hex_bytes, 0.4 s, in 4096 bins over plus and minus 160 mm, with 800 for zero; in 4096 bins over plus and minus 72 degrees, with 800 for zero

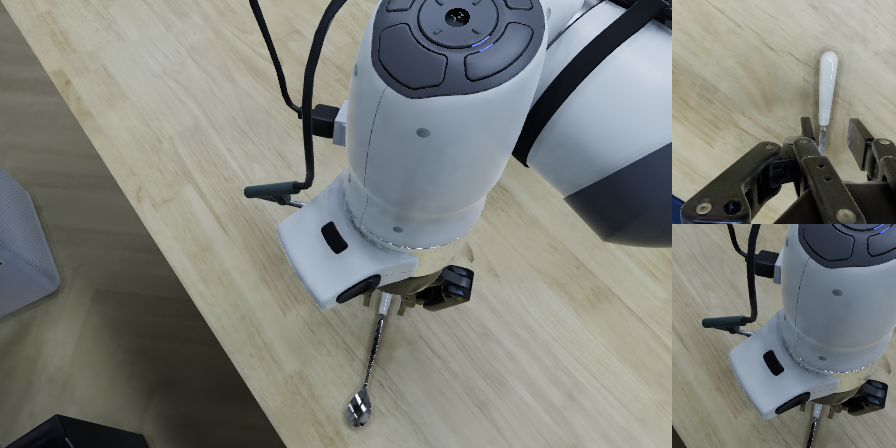R 50 493 168, 0 100 0, 96 0 -27, 31. Camera 535, 0 89 45, 100 0 0

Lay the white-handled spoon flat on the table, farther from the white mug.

7FE7FF90C8057FB80BA2F
